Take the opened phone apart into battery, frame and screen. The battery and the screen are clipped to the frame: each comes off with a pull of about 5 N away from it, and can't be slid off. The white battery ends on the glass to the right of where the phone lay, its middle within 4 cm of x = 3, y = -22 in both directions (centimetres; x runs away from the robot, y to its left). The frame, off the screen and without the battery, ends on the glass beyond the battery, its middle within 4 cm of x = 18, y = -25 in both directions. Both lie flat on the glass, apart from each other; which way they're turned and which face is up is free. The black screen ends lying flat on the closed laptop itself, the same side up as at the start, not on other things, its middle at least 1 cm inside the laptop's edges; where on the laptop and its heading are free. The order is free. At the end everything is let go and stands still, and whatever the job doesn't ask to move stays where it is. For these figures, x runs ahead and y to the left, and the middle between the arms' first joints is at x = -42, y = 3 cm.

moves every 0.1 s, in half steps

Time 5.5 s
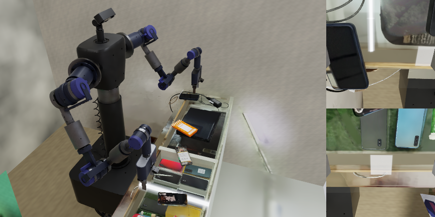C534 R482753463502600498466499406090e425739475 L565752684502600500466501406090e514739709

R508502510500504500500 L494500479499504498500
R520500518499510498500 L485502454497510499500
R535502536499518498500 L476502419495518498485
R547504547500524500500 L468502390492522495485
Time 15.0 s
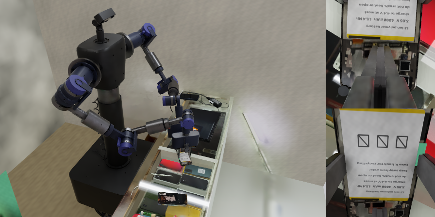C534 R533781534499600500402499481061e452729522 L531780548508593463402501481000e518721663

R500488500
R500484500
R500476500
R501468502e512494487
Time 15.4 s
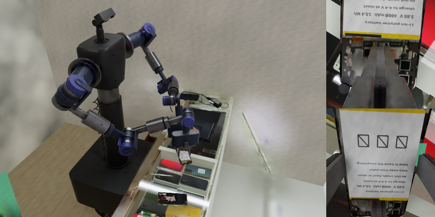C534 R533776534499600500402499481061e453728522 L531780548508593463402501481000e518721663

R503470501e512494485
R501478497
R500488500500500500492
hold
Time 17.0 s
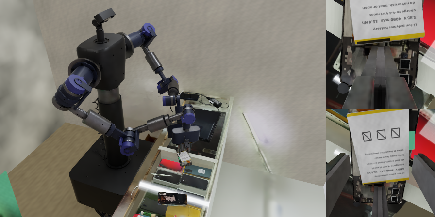C534 R533772535499600500402499480054e455727520 L531780548508593463402501481000e518721663

R499510498500488500516
R497514499500484500514
R497520499500486500510
R500526500500488500507
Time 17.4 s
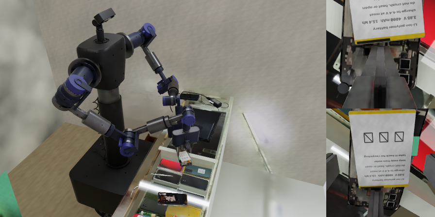C534 R533775534500600500405500470075e454728519 L531780548508593463402501481000e518721663

R500526500
R500526500
R500518500e497506486
R497512499e499504485
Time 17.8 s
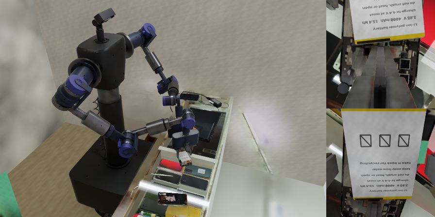C534 R533780535499600501405500469076e453729518 L531780548508593463402501481000e518721663

R499504498
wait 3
R500504500
R500504500
R500502500500500500474
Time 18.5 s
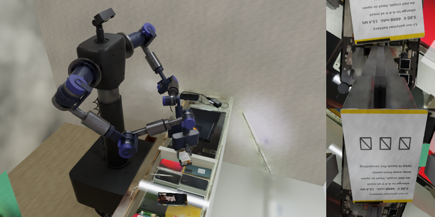C534 R533780534500600500405500468068e453729517 L531780548508593463402501481000e518721663

R500500500500500500474
R500500500500500500489
R500500500500500500489
R500500500500500500489
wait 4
R500496500
R500492500
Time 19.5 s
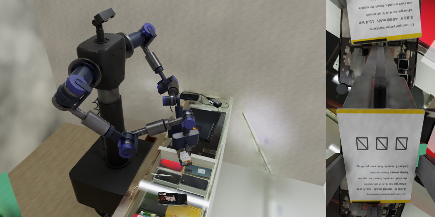C534 R533780534500600500405500468061e453729517 L531780548508593463402501481000e518721663

R500478500
R500466500
R500468500
R502472499
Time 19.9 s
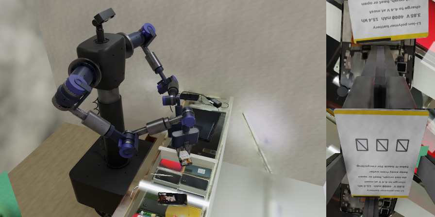C534 R532776533499600500405499469062e454729517 L531779547508592462402501481000e518720663

R503484501
R503496501
hold
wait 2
R486500490504502500490 L499488503
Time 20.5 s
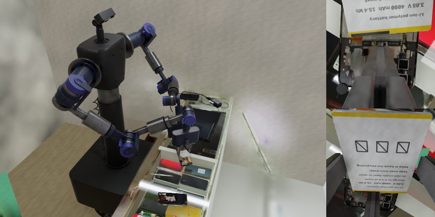C534 R532773534500600501405500469061e454729516 L531780548508593463402501481000e519721664

R472500483509504501490 L498474505
R450502468516508503490 L514452510488504502514
R432506455523510504490 L532432512477510502509
R426508449523510504490 L564418512460516502519
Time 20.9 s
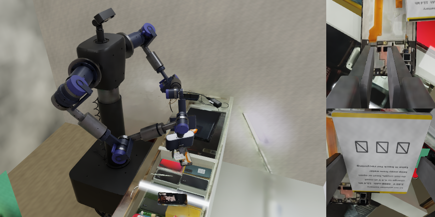C534 R524773528499599512404502474061e448734512 L534771550506590456401498484011e523721669

R424508449523510504490 L588414512448520504517
R435520456519510506490 L593412515443522506524
R448530464517508505490 L594414518441522507520
R463534475511506502490 L577414529434522507520
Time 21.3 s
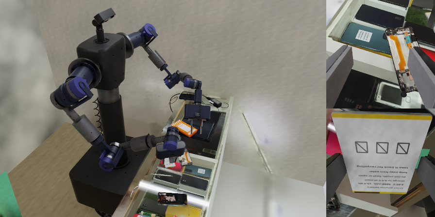C534 R510777519497596527402502480061e436740506 L551751552491563423400493506048e531725693

R477534483507504502490 L558418540431524509515
R489524493 L539426547431526511516
R497512497 L531426550431526511513
R500504500500500500514 L523442538446518509508
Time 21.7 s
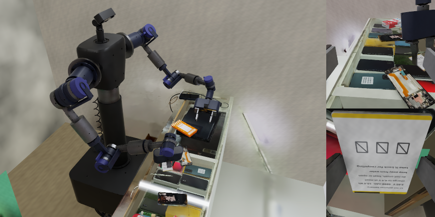C534 R506782517496595531402502482065e431742505 L562734563470512405405499530077e527729702

R500500500500500500514 L516458526463512509505
R500500500500500500505 L507482512484506504500
L503492501
hold
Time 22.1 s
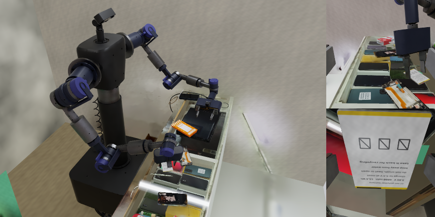C534 R507782517497595531402502482075e431742505 L562730565465500406406500535080e526730699

hold
hold
R500488500
R500476500
R523466511493500498500
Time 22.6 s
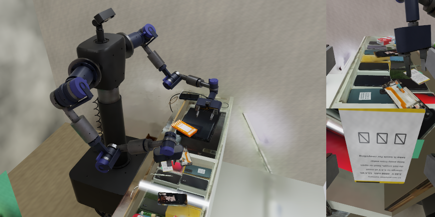C534 R506780517496595531402502482075e432742505 L562730565466500406406500534080e526730699

R544460522487502499500
R571466537478502498509
R593476549471500496509
R590490548471500498505
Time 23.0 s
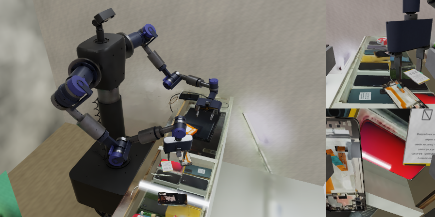C534 R523773524498599512401500483084e446734511 L562730565466500406406500534080e526730699

R582500544475502496500
R561506531482500496500
R537510520489500498500
R516504509
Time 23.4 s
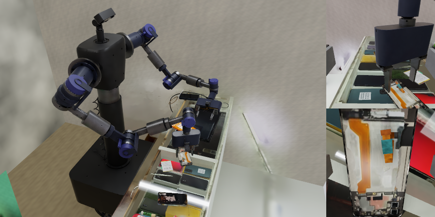C534 R533775531499600501401499484086e454728517 L562730565466500406406500534080e526730699

R505500502
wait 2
R500506504
R499512509
R498522511500502500500
